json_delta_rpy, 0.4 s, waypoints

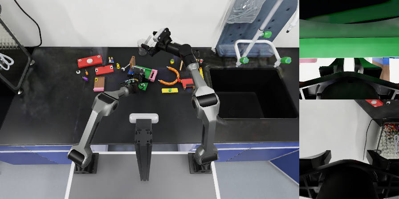R 547 -32 366, 62 75 -21, -78 60 -18, 81. L 593 16 26, 86 -28 -42, 31 95 1, 18. Camera -199 -12 1038, 50 -2 -87, -1 -100 2

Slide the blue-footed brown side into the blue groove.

{"right": {"position": {"x": 0.0, "y": 0.0, "z": 0.1}}, "left": {"position": {"x": -4.9, "y": 2.0, "z": 2.8}, "rotation": {"roll": -0.5, "pitch": 0.0, "yaw": 1.5}, "grip": 0.00}}
